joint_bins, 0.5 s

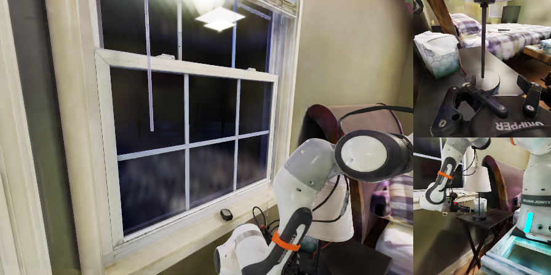R joints -8 56 21 -101 -62 79 -14, 443 -127 95, -45 -86 -26, -89 46 0, 89. Camera 224 542 680, 74 -65 -20, -66 -75 1

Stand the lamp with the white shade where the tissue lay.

130 128 129 129 130 126 128 255
